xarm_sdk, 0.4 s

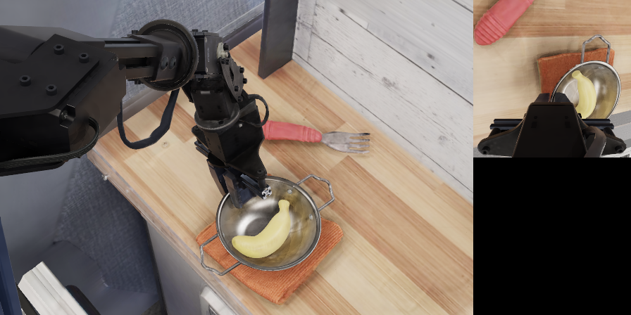R 255 78 39, 1 -29 -96, 0 -96 29, 6. Camera 36 -176 605, 36 42 -84, 76 -65 0
arm.set_servo_cartesian([254.6, 77.6, 38.9, 163.4, -0.3, 0.4])
arm.set_gripper_position(92)

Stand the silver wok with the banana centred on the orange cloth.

arm.set_servo_cartesian([255.3, 79.8, 37.2, 163.2, -0.7, 1.2])
arm.set_gripper_position(449)
